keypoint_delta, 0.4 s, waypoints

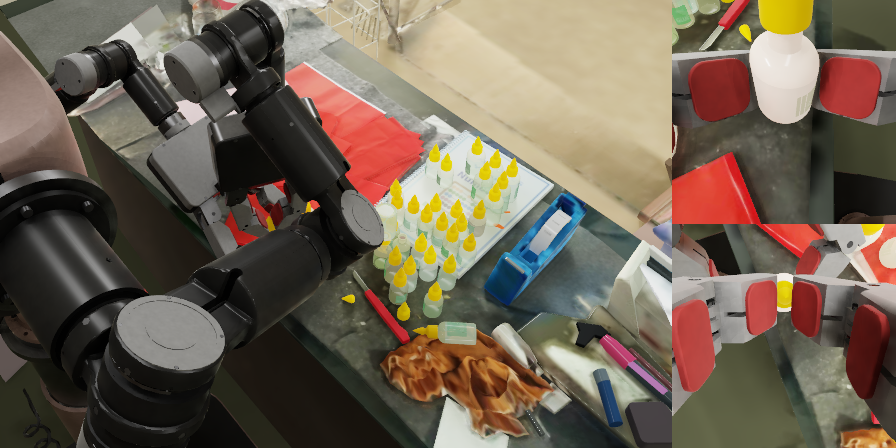R -108 853 733, -6 99 16, 94 0 33, 13. L -95 926 720, 61 58 -54, -66 -1 -75, 2. Camera 986, 0 76 65, 100 0 0

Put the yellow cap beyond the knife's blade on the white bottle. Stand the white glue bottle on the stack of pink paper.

R499504500505500502496500499 L500500500503501503498500496
